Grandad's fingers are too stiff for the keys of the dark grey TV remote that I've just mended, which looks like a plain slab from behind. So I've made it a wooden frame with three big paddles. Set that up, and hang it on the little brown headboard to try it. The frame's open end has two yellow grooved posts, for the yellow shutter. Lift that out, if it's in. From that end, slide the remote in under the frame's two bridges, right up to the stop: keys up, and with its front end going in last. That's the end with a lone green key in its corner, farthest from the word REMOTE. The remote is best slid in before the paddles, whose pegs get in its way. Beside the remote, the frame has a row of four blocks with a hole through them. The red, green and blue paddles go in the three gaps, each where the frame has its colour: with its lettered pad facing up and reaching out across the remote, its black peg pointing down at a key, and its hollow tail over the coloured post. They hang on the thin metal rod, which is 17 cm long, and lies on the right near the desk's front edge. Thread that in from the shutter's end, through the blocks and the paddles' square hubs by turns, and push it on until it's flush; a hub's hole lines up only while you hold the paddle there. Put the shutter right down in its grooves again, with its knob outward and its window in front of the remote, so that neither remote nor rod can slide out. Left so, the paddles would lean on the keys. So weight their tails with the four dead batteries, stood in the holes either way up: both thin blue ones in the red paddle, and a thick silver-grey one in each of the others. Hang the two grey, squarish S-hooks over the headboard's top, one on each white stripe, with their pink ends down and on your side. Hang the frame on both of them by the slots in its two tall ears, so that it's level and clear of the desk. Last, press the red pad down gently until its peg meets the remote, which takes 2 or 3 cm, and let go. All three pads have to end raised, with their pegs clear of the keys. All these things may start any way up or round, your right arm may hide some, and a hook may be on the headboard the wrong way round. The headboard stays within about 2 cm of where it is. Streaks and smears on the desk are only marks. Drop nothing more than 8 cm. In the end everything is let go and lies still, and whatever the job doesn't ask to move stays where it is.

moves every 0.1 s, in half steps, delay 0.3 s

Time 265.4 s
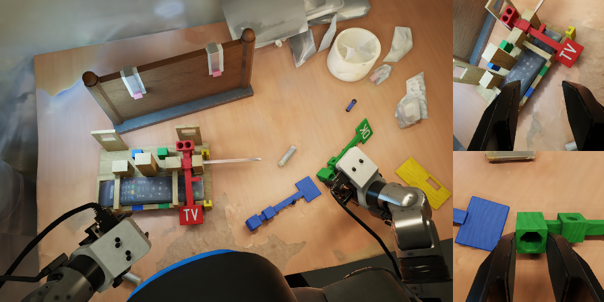C570 R556665296452574548569498572022e575624230 L470630268533570563560536429035e433594202

L484492512505494504500
L484492512503494503500
L484492512503494503500
L483496508501494502500
L483498508501492502500
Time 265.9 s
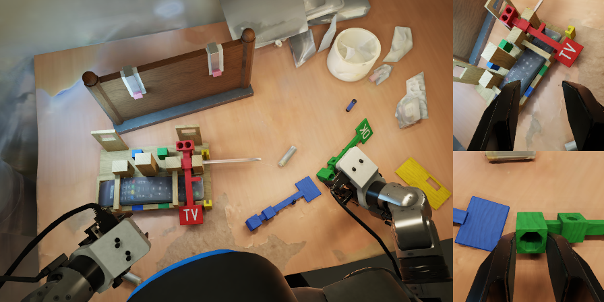C570 R556665296452574548569498572022e575624230 L470630268533571562561535428035e433594202

L483494510503494503500
L484492512503494503500
L485496508501494502500
L485494510503494503500
L484498506501494502500
